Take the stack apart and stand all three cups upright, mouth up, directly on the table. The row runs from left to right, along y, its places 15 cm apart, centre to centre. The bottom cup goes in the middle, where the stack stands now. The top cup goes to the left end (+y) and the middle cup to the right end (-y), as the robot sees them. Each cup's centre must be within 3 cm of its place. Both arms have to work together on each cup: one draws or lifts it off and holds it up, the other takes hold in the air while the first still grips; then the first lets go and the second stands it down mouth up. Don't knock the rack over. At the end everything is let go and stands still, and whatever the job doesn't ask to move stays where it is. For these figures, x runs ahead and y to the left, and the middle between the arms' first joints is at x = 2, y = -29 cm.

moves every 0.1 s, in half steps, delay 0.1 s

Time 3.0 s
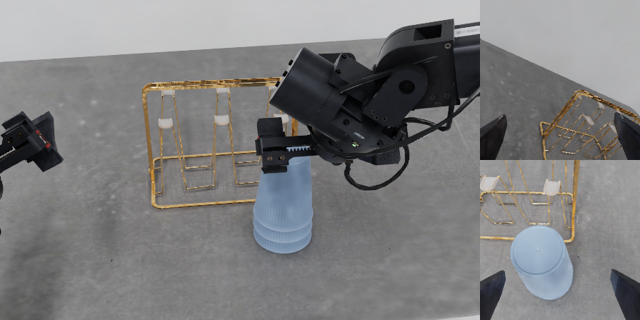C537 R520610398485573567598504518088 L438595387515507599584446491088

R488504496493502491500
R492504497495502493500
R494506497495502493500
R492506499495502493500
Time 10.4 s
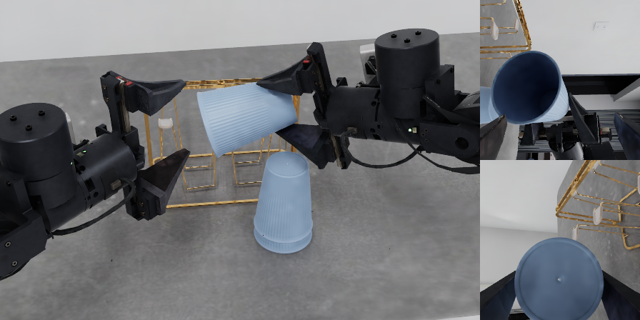C537 R506596405417519552522598500065 L484591390565499576500400499088

R490474499498498542490
R492474497500498532490
R496476497501498520490
R498482498503498510490
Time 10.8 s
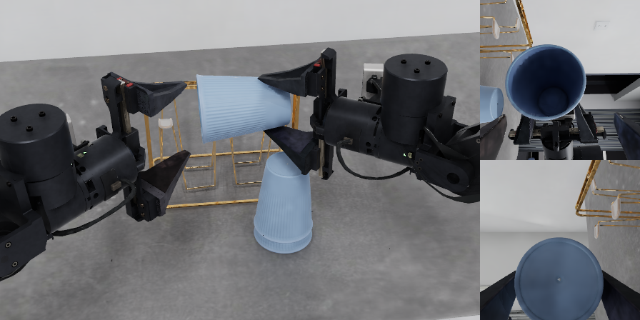C537 R505594405415504552504600498065 L484591390565500576500400499088

R498486498503498506490
R498490498
R499490496
R499490496
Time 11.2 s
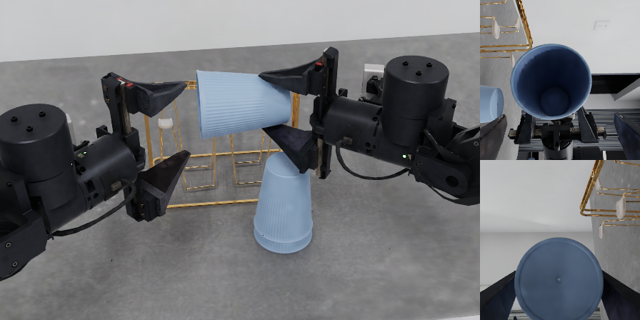C537 R505593405415502552502600498065 L484591390565500576500400499088

R498492498
R500496498
R500498500
hold
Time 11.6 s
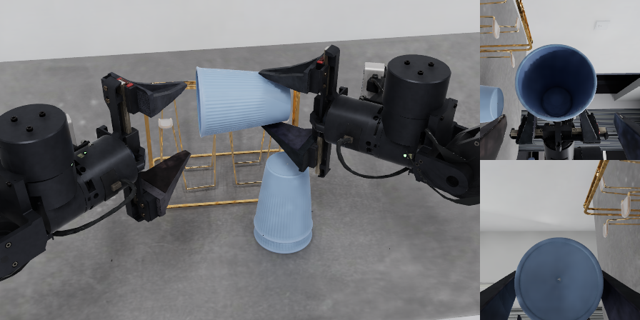C537 R505592405414501552501600499065 L484591390565500576500400499088

hold
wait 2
L518502517
L538506533
L541498542
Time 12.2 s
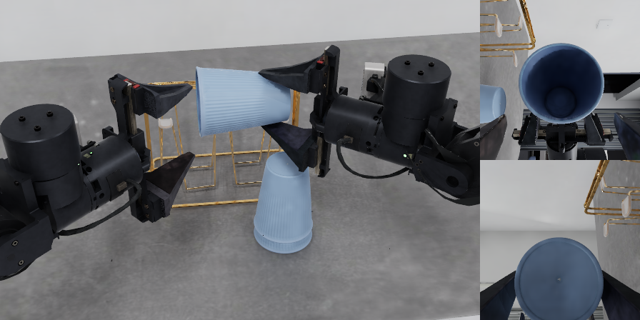C537 R505592405414501552501600499065 L488594392566503575502400502088

L533486539505498497500
L526484532505498497500
L515488520
L512490518
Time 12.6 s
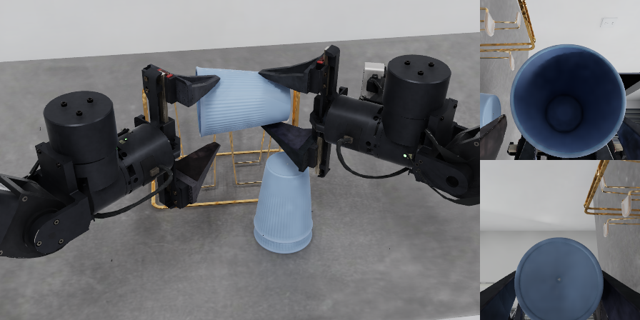C537 R505592405414501551501600499065 L493594398566502575501400501088

L512492518
L512492518
L510494516
L508492515
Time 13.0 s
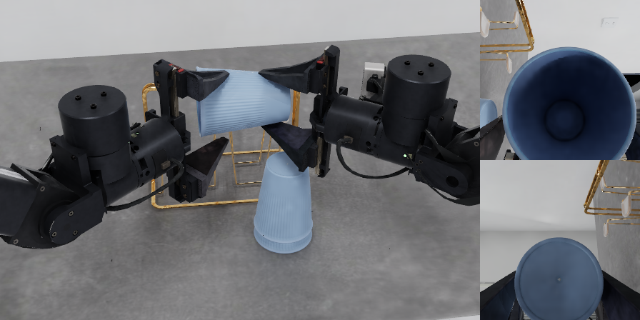C537 R505592405414501551501600499065 L496594401566501575501400501088

L508494515
L508494515
L506494513
L503494508
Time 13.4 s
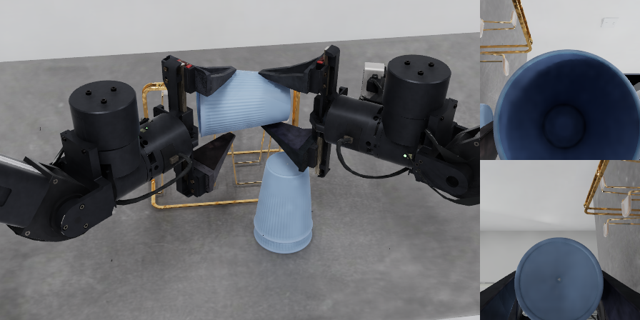C537 R505592405414501551501600499065 L498594403566501575501400501088

L499494506
L499494504
L499494504
L497498504
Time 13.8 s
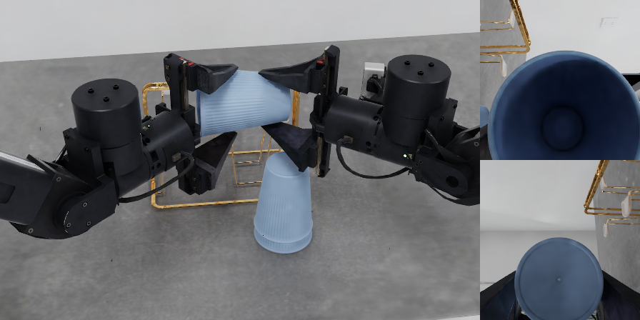C537 R505592405414501551501600499065 L498593403566501575501400500088

hold
L500500502500498500460
L500500502500498500460
L500500500500500500460
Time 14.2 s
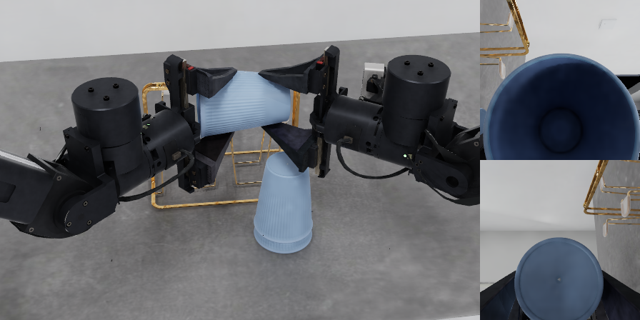C537 R505593405414501551501600499065 L498593403565500576501400500074

L500500500500500500460
L500500500500500500460
hold
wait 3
R502498498500500500524
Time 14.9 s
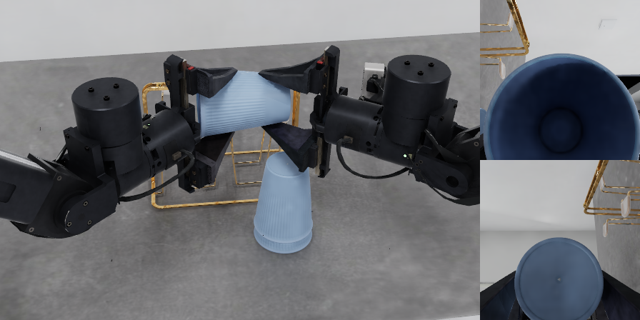C537 R505593405414501551501600499065 L498593403565500576501400500074

R502498498500500500524
R517500490500500500520
R531506482
R552508473 L498502500499500504490
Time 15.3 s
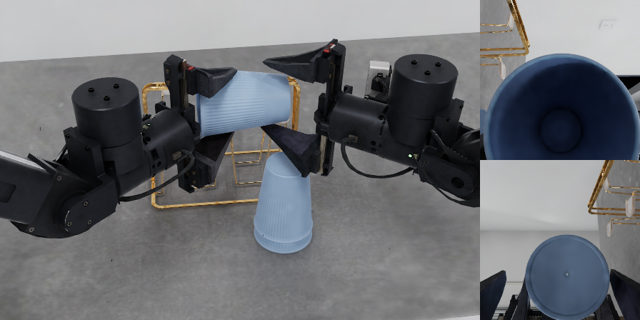C537 R508591403415498552499600501087 L498593403565500576501400500074

R565512471497500495500 L494506499499500508490
R567514471495498495500 L492506499499500510490
R567518481495498493500 L490510499498500516490
R570520489495496495500 L486514496497502522490
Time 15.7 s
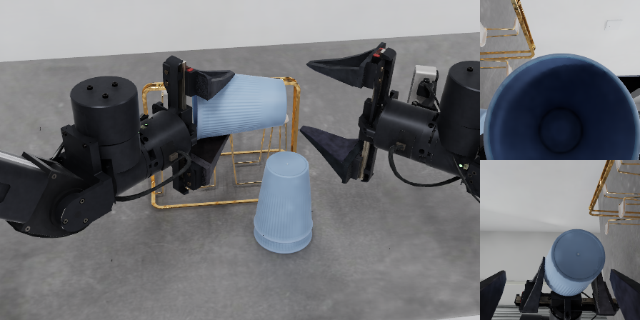C537 R521589399415497553498600502087 L496594403564505576507400501074

R572520494495496495500 L484518496496502526490
R548516490493494495500 L488516496497502520490
R546512490494494497500 L488516496495502520490
R559510494494494499500 L484518498495502524490
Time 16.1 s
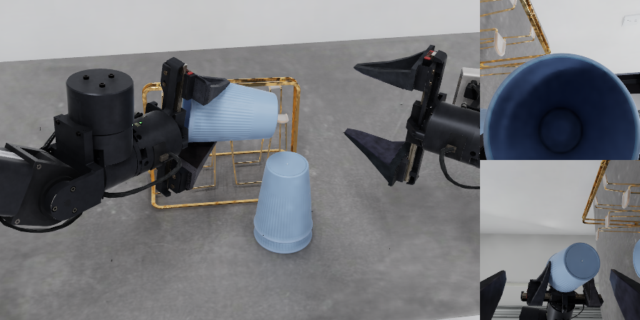C537 R533591399415499553500600501087 L493597403563516576520402504074

R571506496496496499500 L480518497496500528490
R540508491496492499500 L488516496497500520490
R528506490496492499500 L482520496496500528490
R533504494 L472524496495500536490
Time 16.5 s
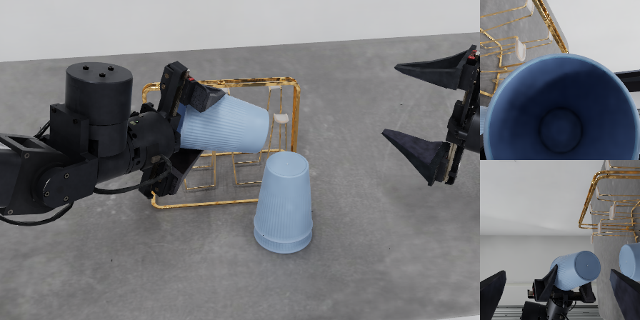C537 R544591400415500553500600500087 L491601402560528575535407506074

R523502495 L466530497494500544490
R505502493 L464536497493500548490
R499502494 L464536495493500548490
L462534495493500548490
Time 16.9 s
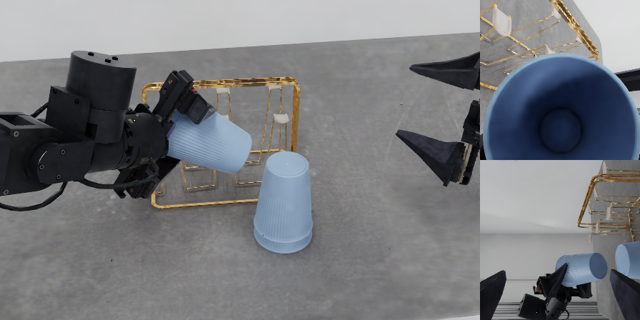C537 R547591399415500552500600500087 L485606401550546573559420509074

L464534495494500546490
L464534495493500548490
L472536496493500548490
L480540497493500548490
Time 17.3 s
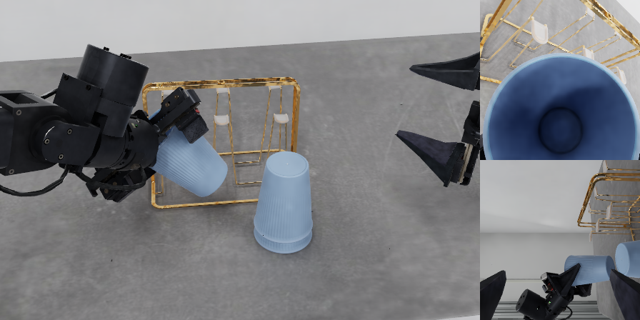C537 R547591399414500552500600500087 L479612401535562570580441512074

L488544498494498546490
L490544499494498546490
L490542501496498546490
L490542501496498546490
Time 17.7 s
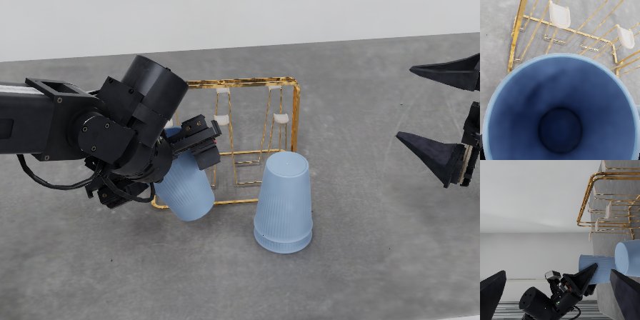C537 R547591399414500552499600499087 L478621400516573567594467514074

L490542501496498546490
L490536501496498542490
L490524501498498528490
L490518501500498518490
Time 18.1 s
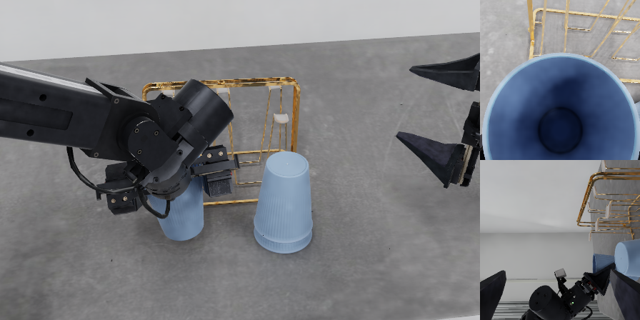C537 R547591399414500552499600499087 L477628400498577564599492514074

L494516501500496514490
L496518501500498512490
L494516499501498510490
L494512501501498508490
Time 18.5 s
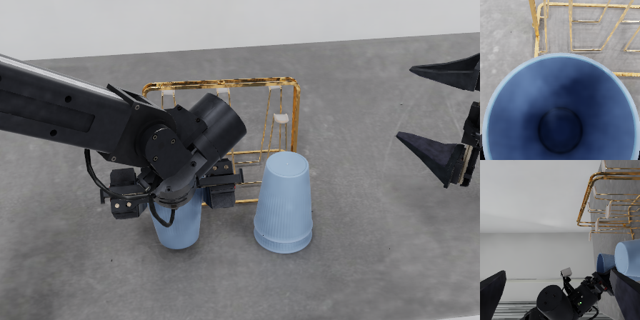C537 R547591399414500552499600499087 L477632400493577563599498514074

L494514499501498506490
L494514499
L494514499
L494508499
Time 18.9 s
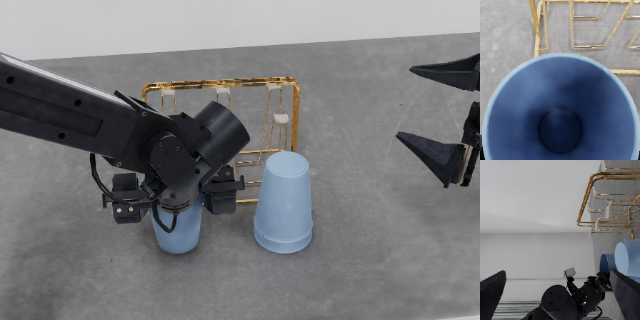C537 R547591399414500552499600499087 L477634400492577563599500514074

L494502501
L494500501
L494502499
L494502499
L494502499
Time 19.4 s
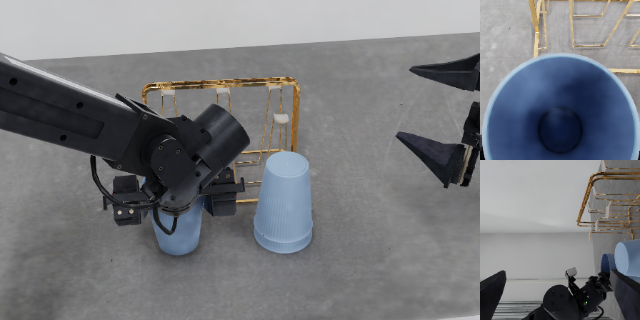C537 R547591399414500552499600499087 L477634401491577563599500514074

L494502499
L496502499
hold
hold
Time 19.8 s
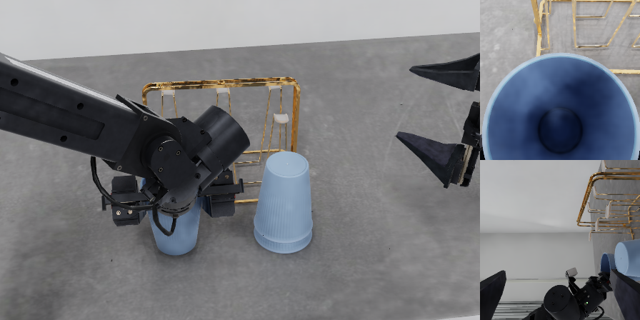C537 R547591399414500552499600499087 L477634401490576564599501514074

hold
L498498498500498500514
L500498498500498500514
L502488488500500500511
L505476480
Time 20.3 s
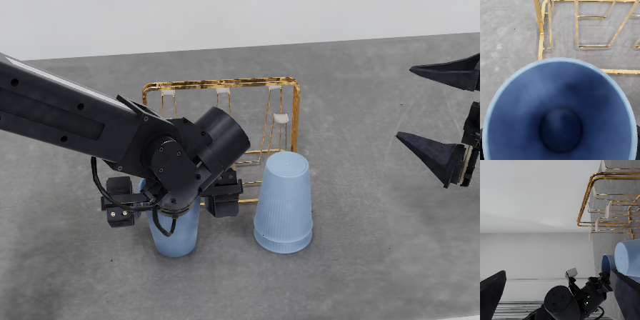C537 R547591399414500552499600499087 L476634400489576564599501515086

L507450463
L509432449
L516426442
L520430444
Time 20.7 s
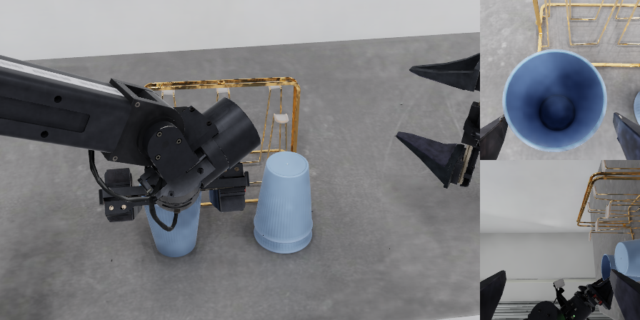C537 R547591399414500552499600499087 L480623392491576565599500513086

L539450469
L556468492
L552486503
L553492509
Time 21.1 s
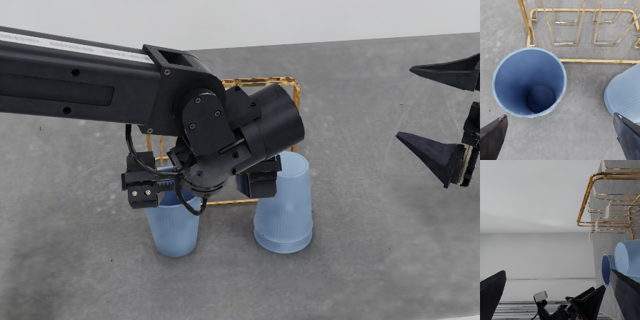C537 R547591399414500552499600499087 L489615388491576564599500514086

L560494518
L570496522
L550498515
L543498512
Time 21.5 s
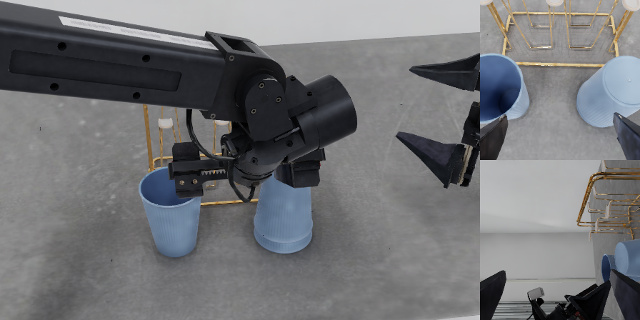C537 R547591399414500552499600499087 L501615392491576564599500514086

L541496512
L541498512
L533500511
L525500508
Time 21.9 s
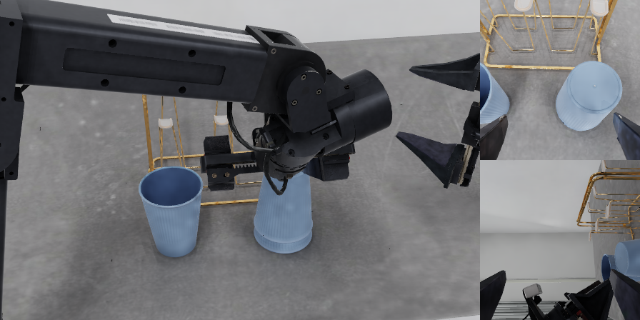C537 R547591399414500552499600499087 L509614395490576564599500514086

L519500507
L516500504
L514500504
L514500504
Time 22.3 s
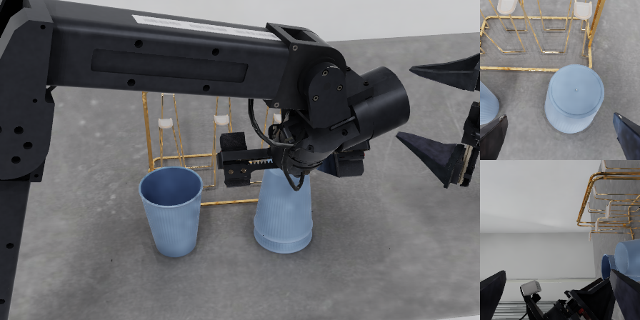C537 R547591399414500552499600499087 L513614396490576564599500515086

L514500504
L514500504
L508500501
hold
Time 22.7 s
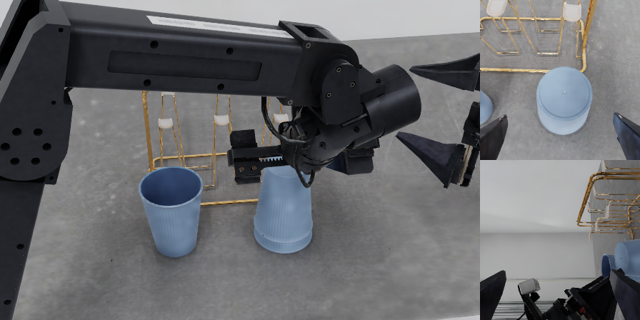C537 R547591399414500552499600499087 L515614397490576564599500515086

hold
hold
hold
hold
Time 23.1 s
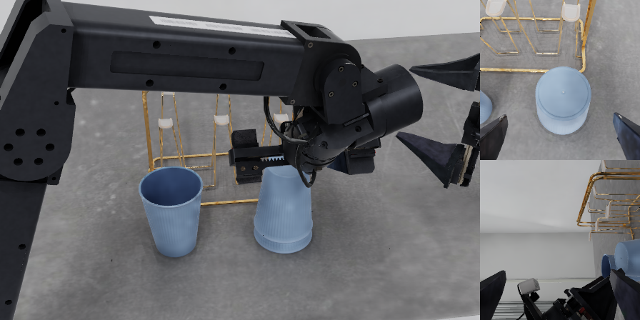C537 R547591399414500552499600499087 L515614397490576564599501515086

hold
hold
L500516512
L499534524
L498542530
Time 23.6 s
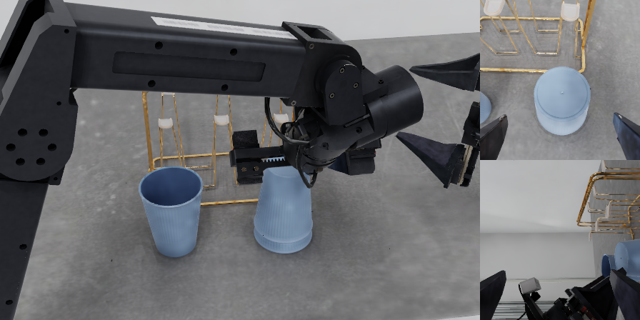C537 R547591399414500552499600499087 L515616398490576564599501515086

L498538526
L501528520
L500518512
L501518508
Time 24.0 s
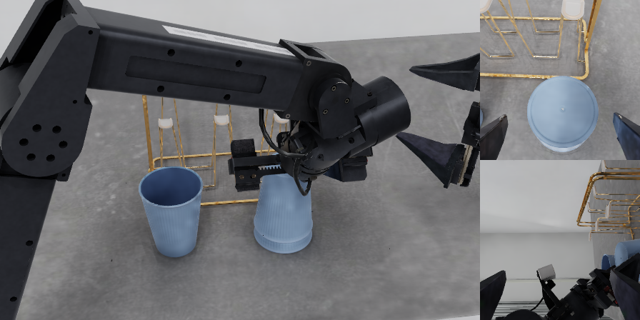C537 R547591399414500552499600499087 L515622403489576565599501515086

L501520508
L501520510
L501518510
L501518508
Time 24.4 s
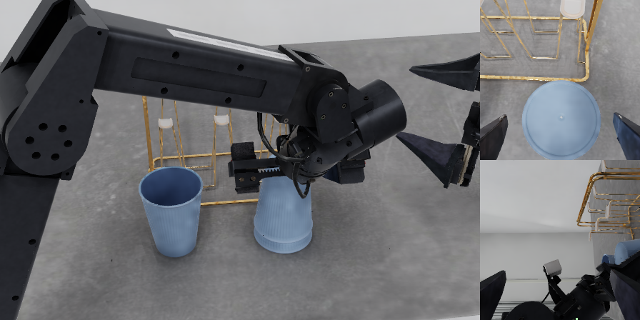C537 R547591399414500552499600499087 L515624404489575565599501515086

L499520508
L499516506
L499510504
L500508500
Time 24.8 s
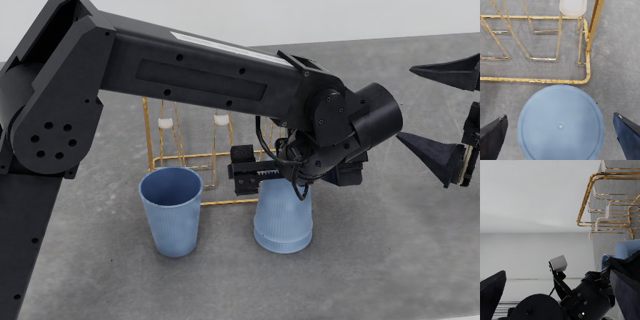C537 R547591399414500552499600499087 L515626406489575565599501515086

L500506500
L500506500
L500506500
L500504500
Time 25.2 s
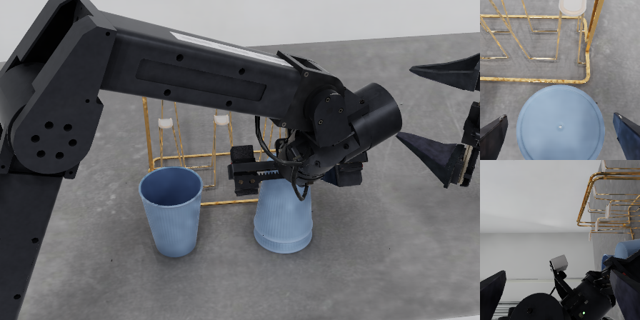C537 R547591399414500552499600499087 L515626406490576564599501515086

hold
hold
hold
L500502500500500500460
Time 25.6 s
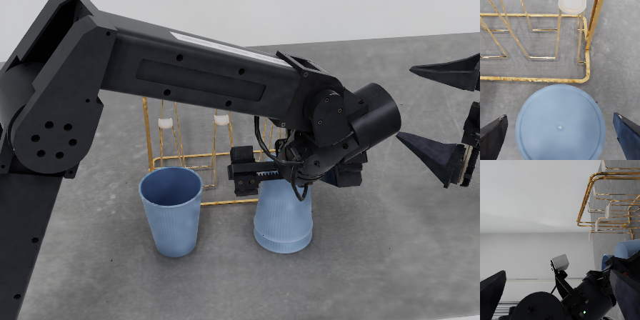C537 R547591399414500552499600499087 L515626406490576564599501515086

L500500500500500500460
L500500498500500500460
L500500498500500500460
L500500500500500500460
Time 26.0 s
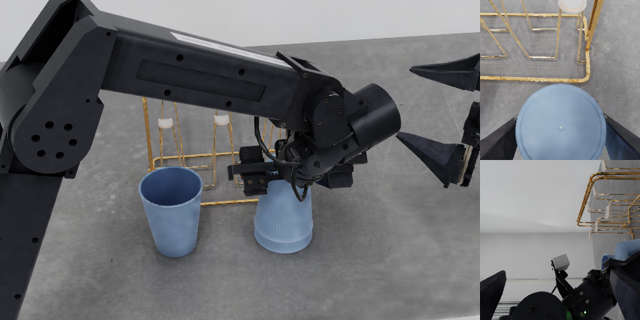C537 R547591399414500552499600499087 L514627406490576564599501515064

L500500500500500500460
L500480500
L500460500
L500418500
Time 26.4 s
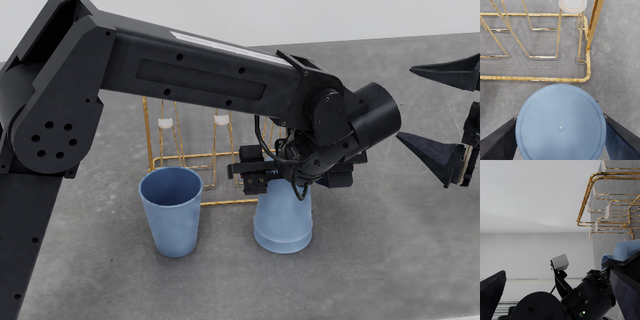C537 R547591399414500552499600499087 L515624405489577563599502515064

L500386500
L498382498503500494490
L497398495501500490490
L501436496503500476490
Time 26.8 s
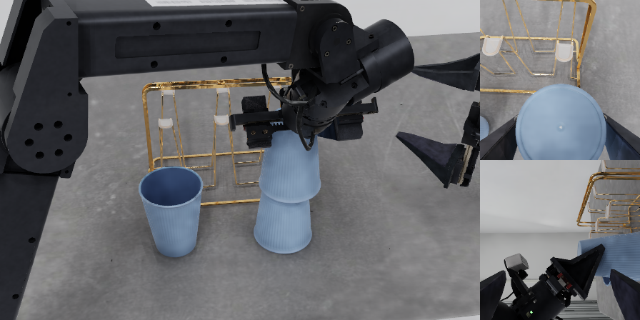C537 R547591399414500552499600499087 L515605406492576564599498514064

L504462499505500464490
L510474503508498457490
L515476506509498453490
L517476506509498451490
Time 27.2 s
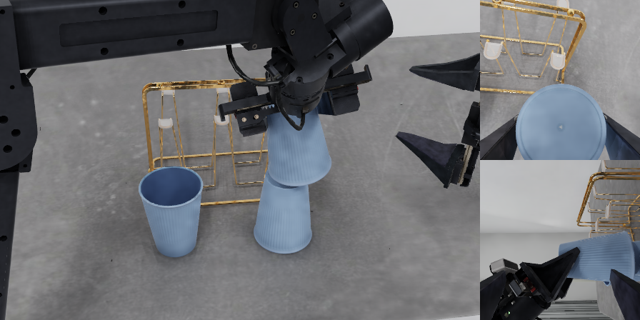C537 R547591399414500552499600499087 L516601405509574566596476514064

L519474507509500449490
L519476507509500449490
L519476507509500449490
L519478507511498449490
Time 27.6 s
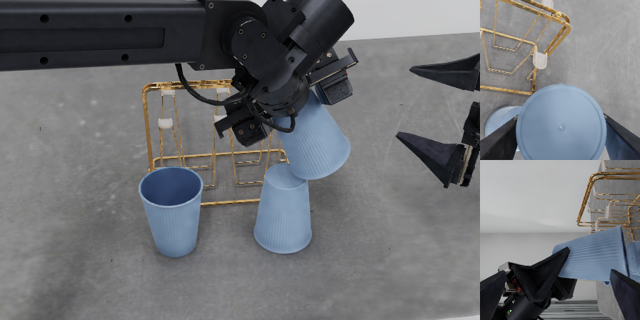C537 R547591399414500552499600499087 L517599406529566569585449513064

L519476507511498449490
L519474507511500447490
L517470506509500447490
L517468506511500447490
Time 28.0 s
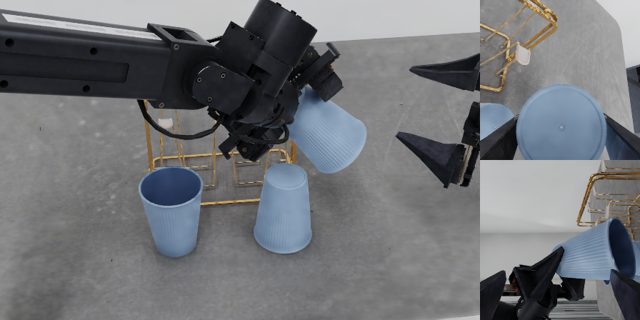C537 R547591399414500552499600499087 L519599406546552572567426511064

L518468504511500447490
L518468504511500447490
L516466504511500447490
L516464504511500447490
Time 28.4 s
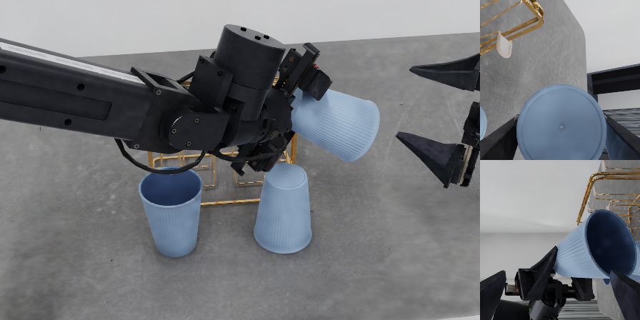C537 R547591399414500552499600499087 L521598406557534575543410508064

L514464504511502447490
L514466504511502447490
L512470502511502449490
L510468501510500457490
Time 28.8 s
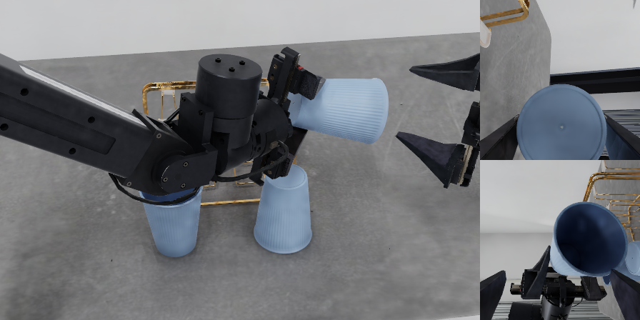C537 R547591399414500552499600499087 L523596407564513576516401504064

L506468501509500467490
L504474499505502478490
L503480496504502488490
L503484496503502494490
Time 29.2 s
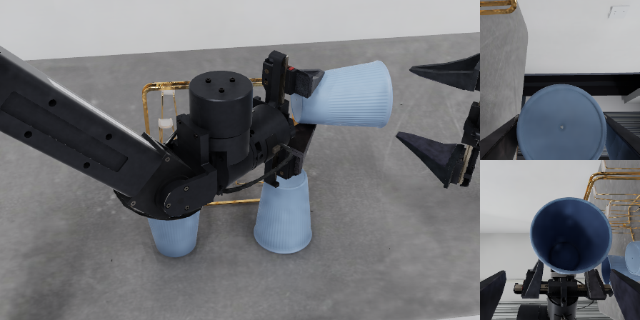C537 R547591399414500552499600499087 L524594407564503577502400501064

L503486496
L501488496
L501488496
L502488498
L502492498
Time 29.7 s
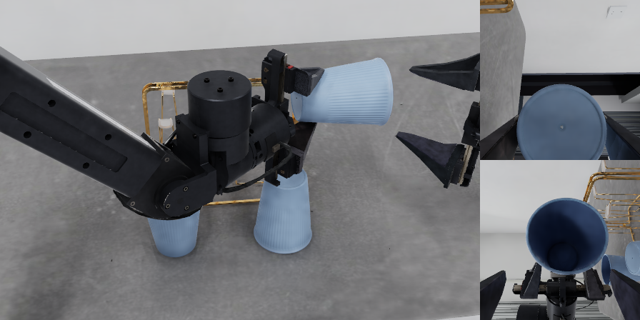C537 R547591399414500552499600499087 L524593407565502576501400501064

L500496498
L500496500
hold
hold
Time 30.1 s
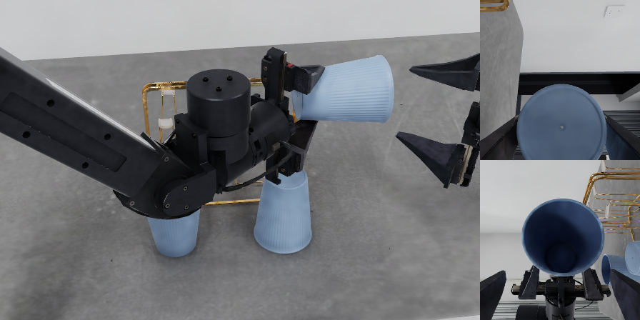C537 R547591399414500552499600499087 L524593407565501576501400500064

hold
R480504511
R459508521
R453506530
R461502531504506499500
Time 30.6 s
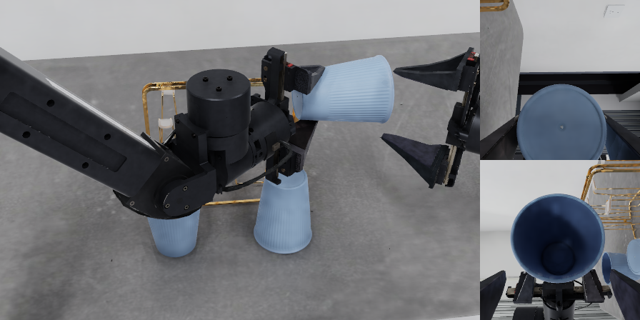C537 R540593401413501550499600497087 L524593407565501576501400500064

R470498528506504499500
R483492518506504501500
R486490514506504501500
R484492514
